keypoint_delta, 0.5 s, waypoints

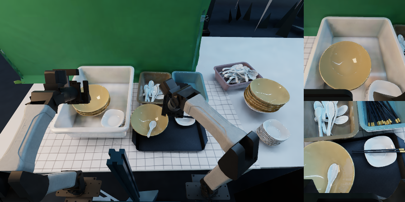R 101 639 422, 3 87 49, 99 5 -14, 49. L -332 568 470, 1 64 77, 100 -2 0, 74. Camera 832, 1 78 63, 100 -1 0

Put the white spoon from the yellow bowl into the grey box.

R408532497522527449499519439
